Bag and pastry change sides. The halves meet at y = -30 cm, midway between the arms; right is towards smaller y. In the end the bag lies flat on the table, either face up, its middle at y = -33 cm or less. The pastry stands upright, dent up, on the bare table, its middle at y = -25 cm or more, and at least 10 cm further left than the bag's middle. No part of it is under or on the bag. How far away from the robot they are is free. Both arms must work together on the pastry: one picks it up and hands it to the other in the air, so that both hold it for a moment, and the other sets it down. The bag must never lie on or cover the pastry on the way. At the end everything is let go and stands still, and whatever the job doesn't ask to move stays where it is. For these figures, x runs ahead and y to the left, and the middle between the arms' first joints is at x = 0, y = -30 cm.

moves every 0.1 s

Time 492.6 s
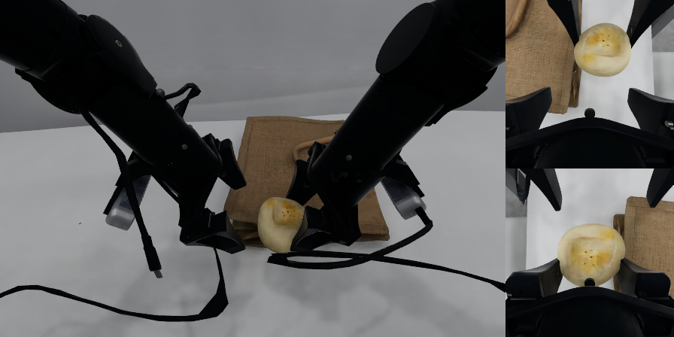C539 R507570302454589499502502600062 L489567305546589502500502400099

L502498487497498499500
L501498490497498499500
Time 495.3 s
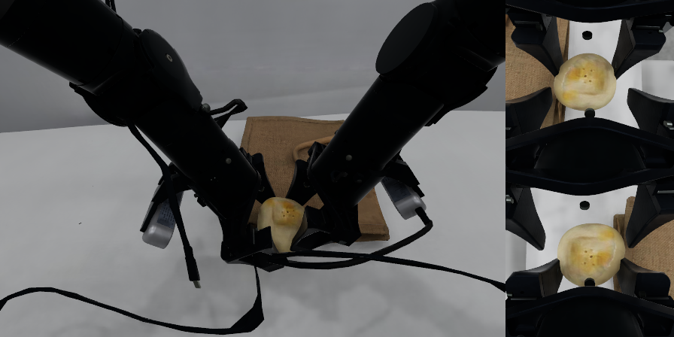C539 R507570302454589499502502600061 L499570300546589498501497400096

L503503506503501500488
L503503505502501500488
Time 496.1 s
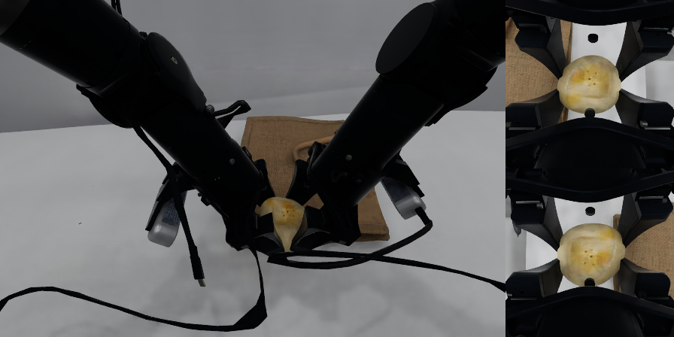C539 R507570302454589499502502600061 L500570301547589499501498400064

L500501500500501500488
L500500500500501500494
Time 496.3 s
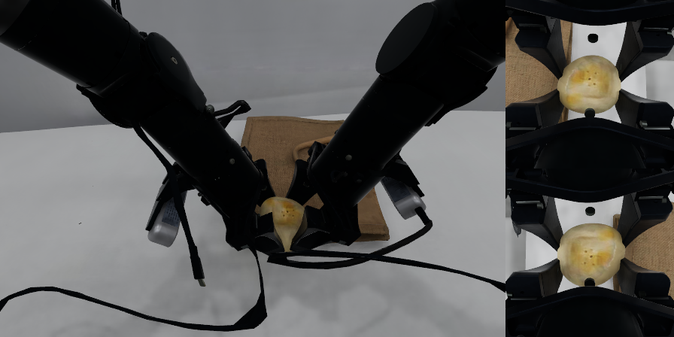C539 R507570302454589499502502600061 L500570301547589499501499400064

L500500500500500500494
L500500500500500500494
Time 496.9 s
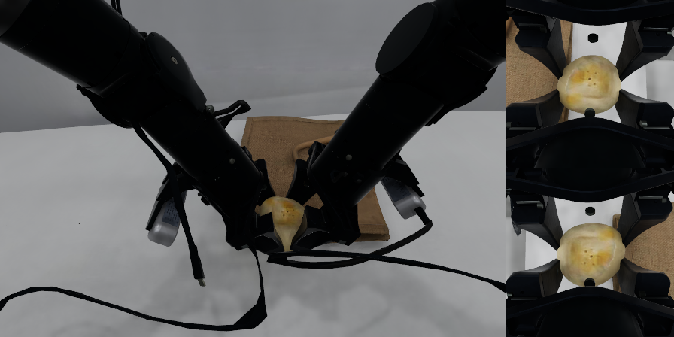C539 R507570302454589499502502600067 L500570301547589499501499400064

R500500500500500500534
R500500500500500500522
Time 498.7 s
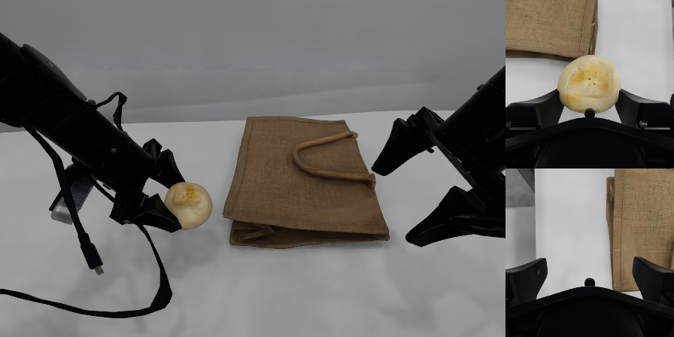C539 R536557300452588503506500600099 L464573314547588503504502400064

R523495487498496499500 L471518497498503500500
R511499490498497499500 L474527496497503500500
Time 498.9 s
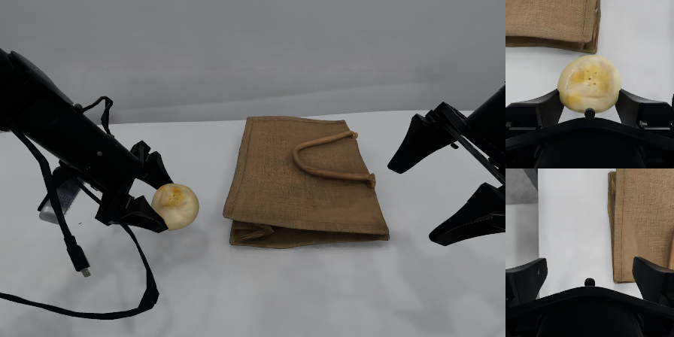C539 R540556299453588502505500600099 L459576315546589502502502400064

R505502491498497499500 L482534494497502499500
R504502492498498499500 L489534495
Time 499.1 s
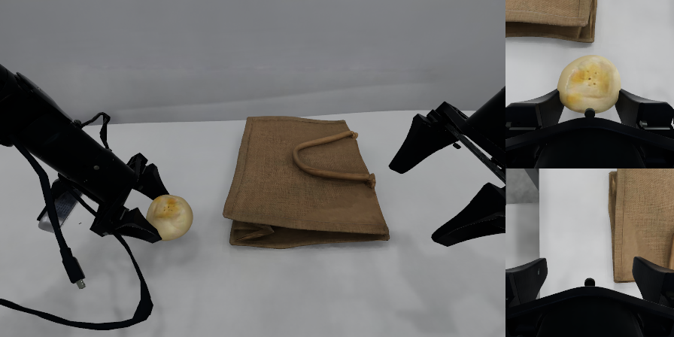C539 R540556299453588502505500600099 L456582315547588500500500400064

R504502492 L494531496
R503502493 L497520496
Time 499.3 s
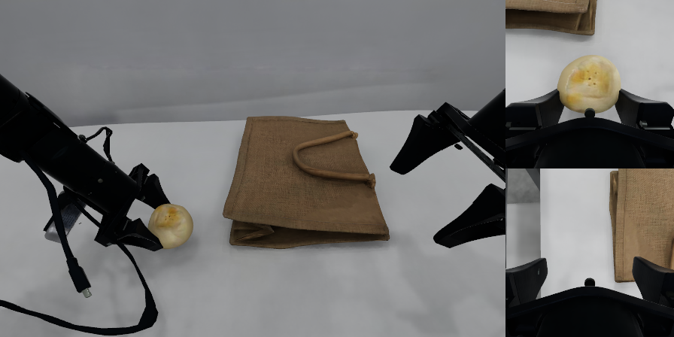C539 R540556298453588501504501600099 L455586315547588500500500400064

R503502494 L497516496
R502502497 L497515496
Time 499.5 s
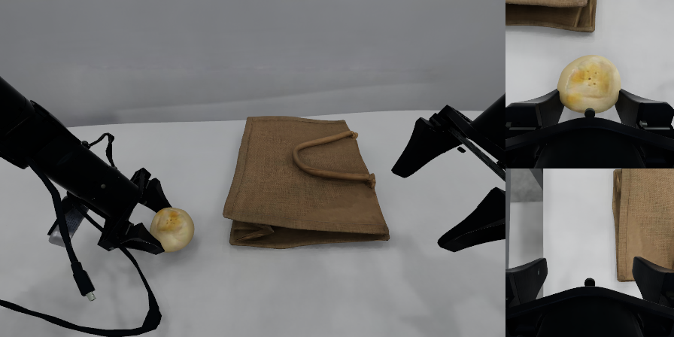C539 R540556297453588500504502600099 L455589315547588500500500400064

R501501498 L497516495
L497514495
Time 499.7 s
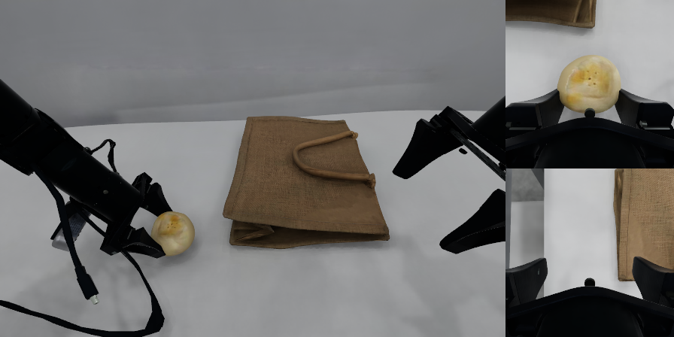C539 R541557297453588500503502600099 L455591315547588500500500400064

L497512495
L497511495
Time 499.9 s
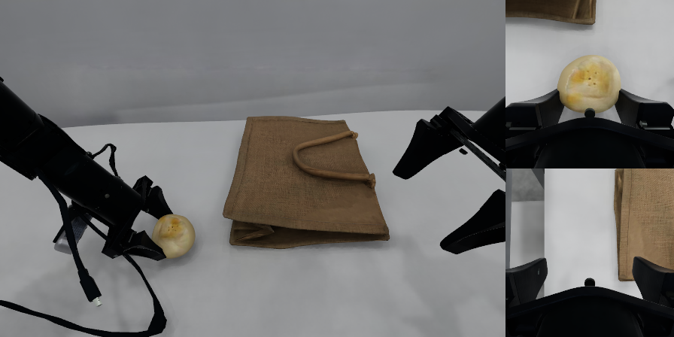C539 R541557297453588500503502600099 L455593315547588500500500400064

L497510495
L497510495
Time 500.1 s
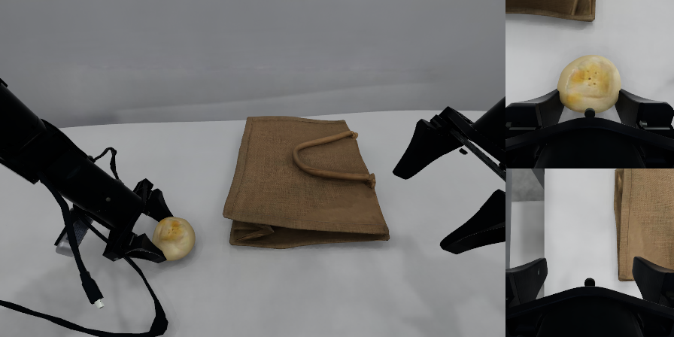C539 R541557297453588500503502600099 L454594315547588500500500400064

L498508496
L498505496
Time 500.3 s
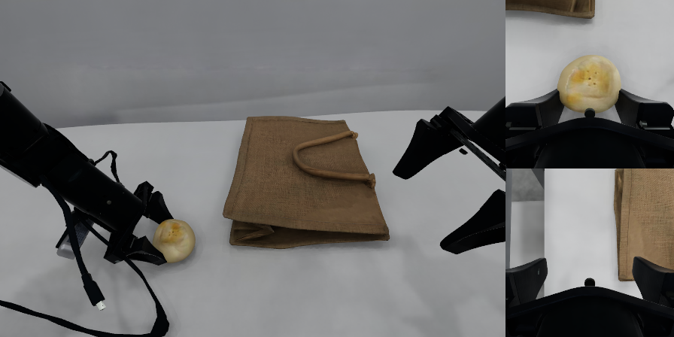C539 R541557297453588500503502600099 L454595314547588500500500400064

L499503496
L499502496
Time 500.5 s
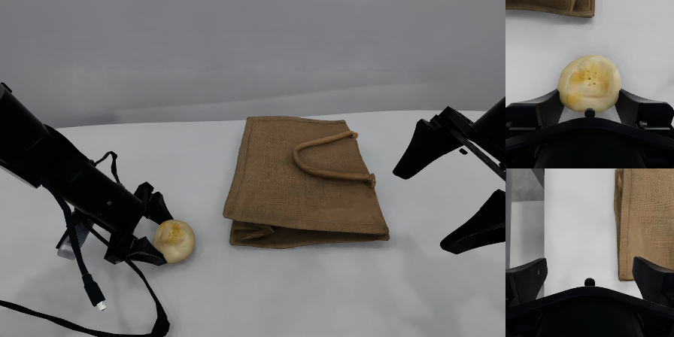C539 R541557297453588500503502600099 L454596314547588500500500400064

L499501496
L498501496
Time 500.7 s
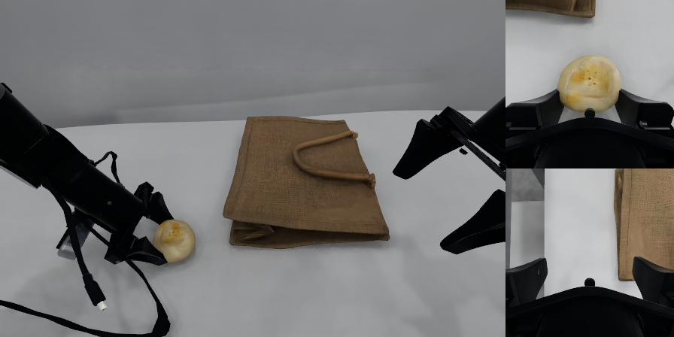C539 R541557297453588500503502600099 L454596314547588500500500400064

L498501496
L499501497
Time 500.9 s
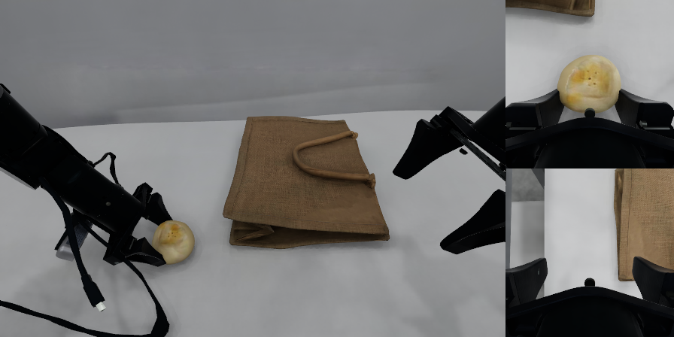C539 R541557297453588500503502600099 L454596314547588500501500400064

L500501498
hold
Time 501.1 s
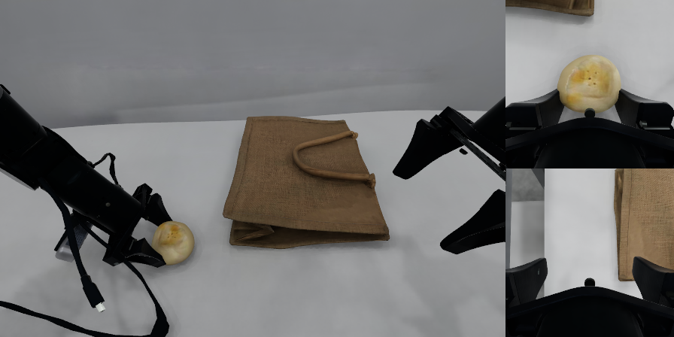C539 R541557297453588500503502600099 L454596314547588500501499400064

hold
L500500499500500500532
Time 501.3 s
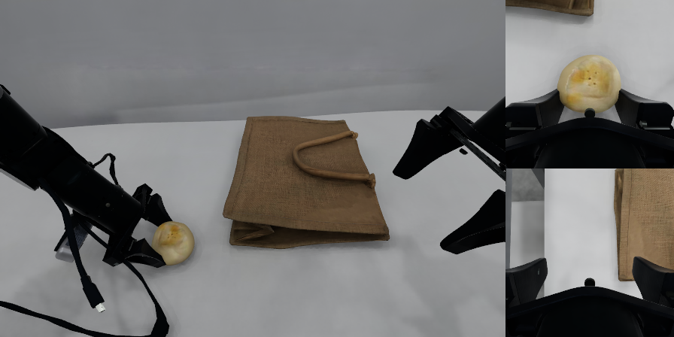C539 R541557297453588500503502600099 L454596314547588500501499400069

L500500500500500500532
L500500500500500500521
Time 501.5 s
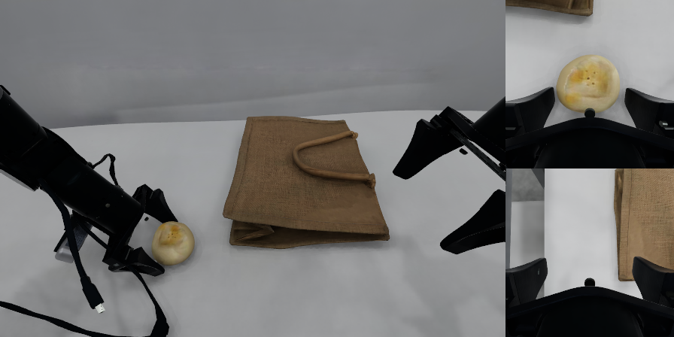C539 R541557297453588500503502600099 L454596313547588500501499400093

hold
hold
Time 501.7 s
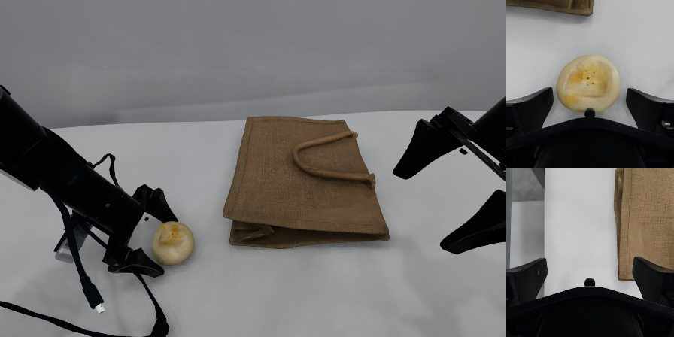C539 R541557297453588500503502600099 L454596313547588500501499400095

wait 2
L492482500500500500505
L484465500500500500505
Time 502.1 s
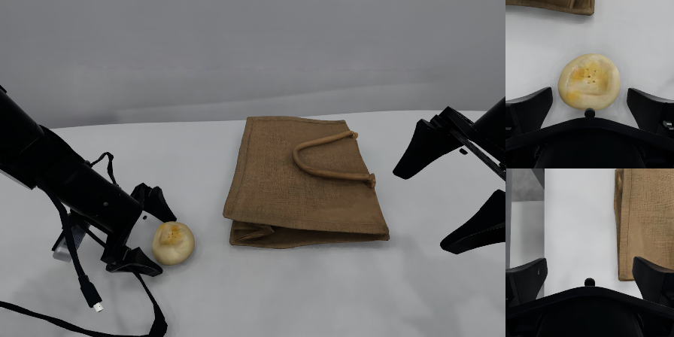C539 R541557297453588500503502600099 L452594314547588500502500400098

L472452496
L465448492
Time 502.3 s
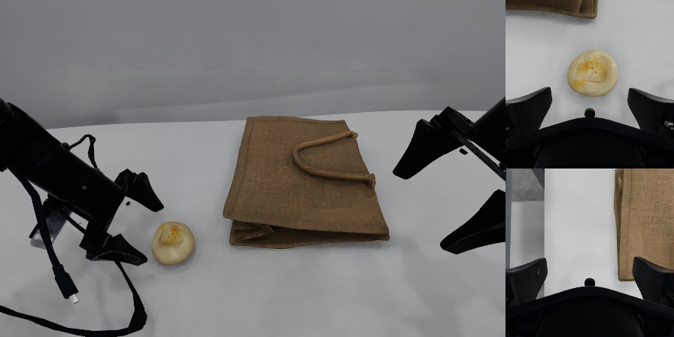C539 R541557297453588500503502600099 L447586315547588502503501400099

L460449488
L458449487
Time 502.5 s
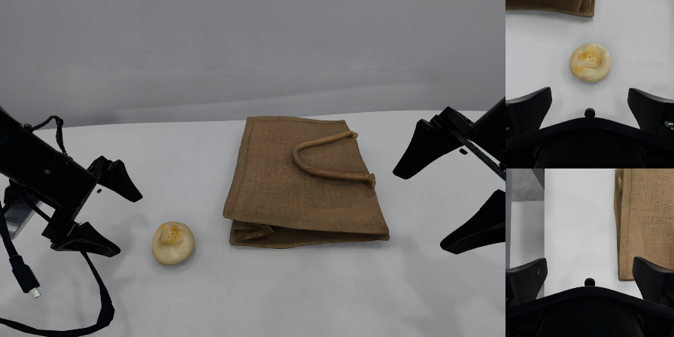C539 R541557297453588500503502600099 L441578313547588501503500400099

L472466490
L487481495
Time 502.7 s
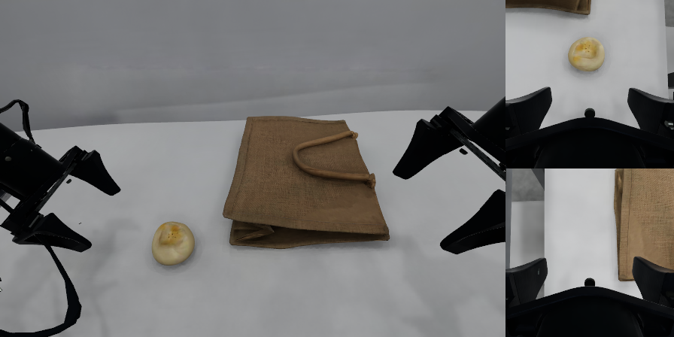C539 R541557297453588500503502600099 L436573311547588501503499400099

L497492498
L500494500
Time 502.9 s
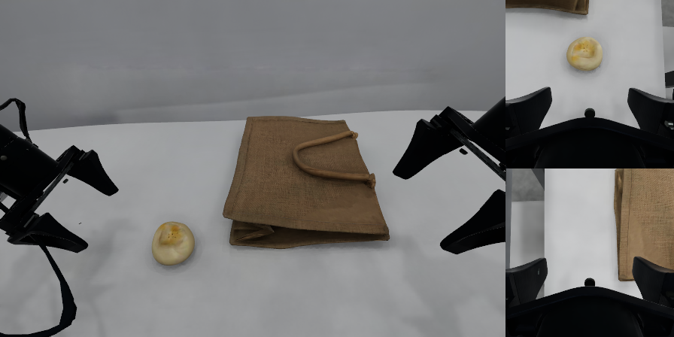C539 R541557297453588500503502600099 L435572311548588500502499400099

L500494501
L500495501
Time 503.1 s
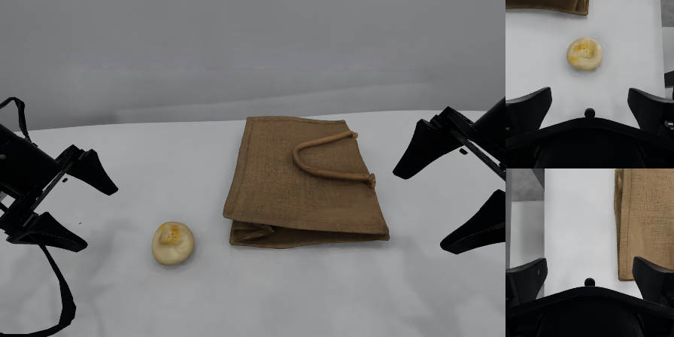C539 R541557297453588500503502600099 L435572311548588500502499400099

L500496501
L500497501
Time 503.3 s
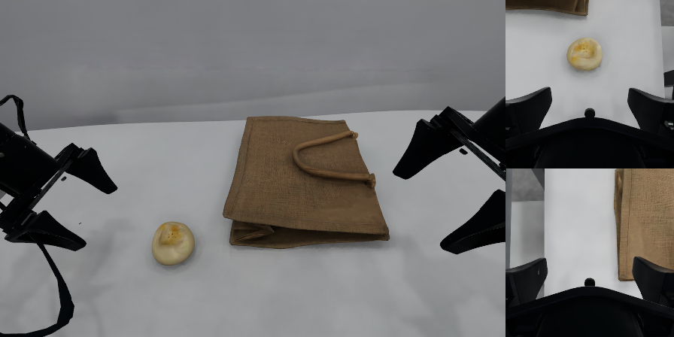C539 R541557297453588500503502600099 L435571311547588500502499400099

L500499501
hold
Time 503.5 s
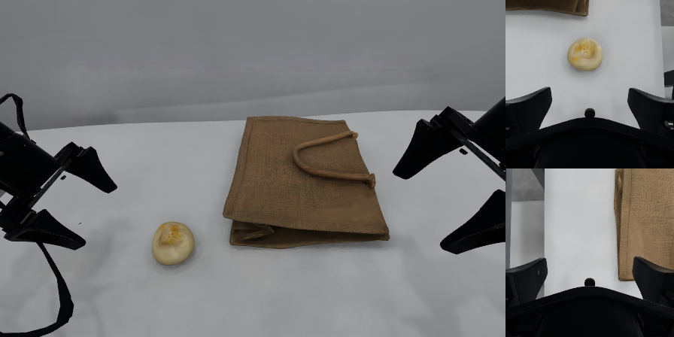C539 R541557297453588500503502600099 L435571311547588500501499400099

hold
hold
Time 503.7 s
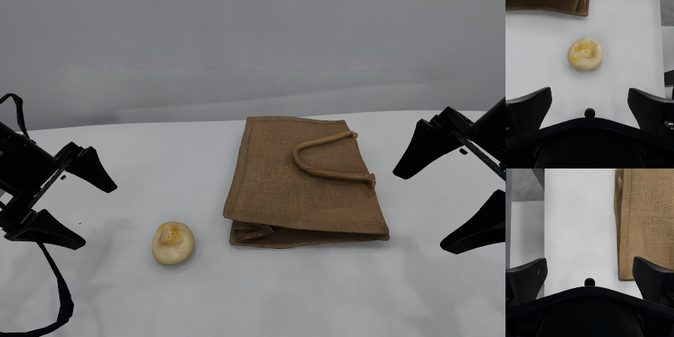C539 R541557297453588500503502600099 L435571311547588500501499400099

hold
hold
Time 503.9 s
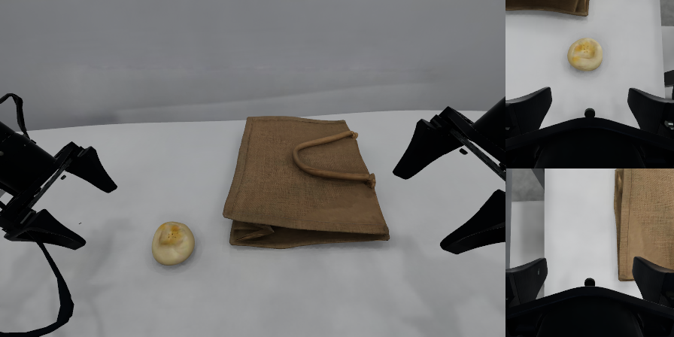C539 R541557297453588500503502600099 L435571311547588500501499400099

hold
hold
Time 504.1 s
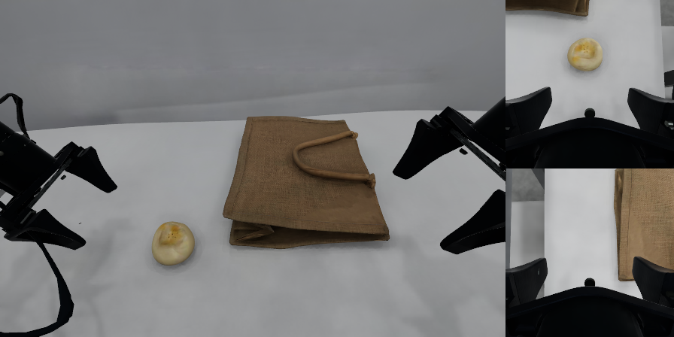C539 R541557297453588500503502600099 L435571311547588500501499400099

hold
hold
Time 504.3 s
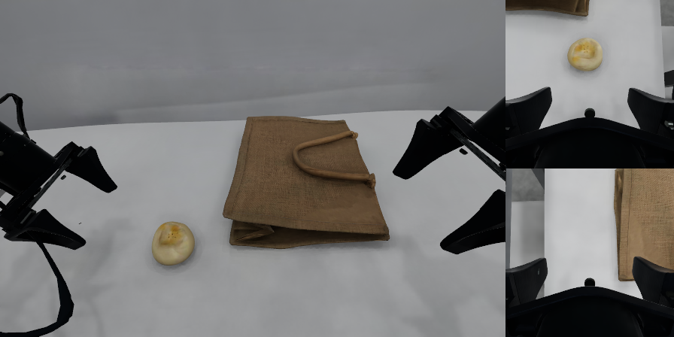C539 R541557297453588500503502600099 L435571311547588500501499400099

hold
hold
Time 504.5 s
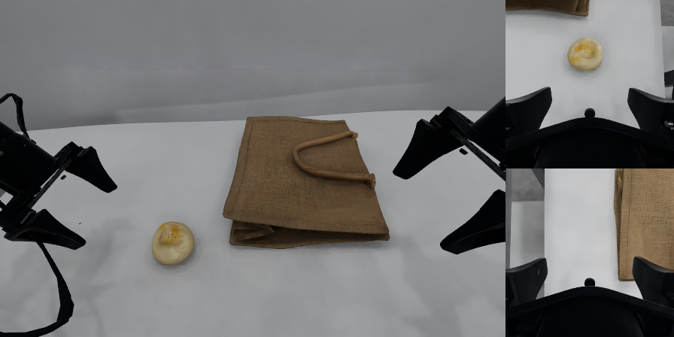C539 R541557297453588500503502600099 L435571311547588500501499400099

done
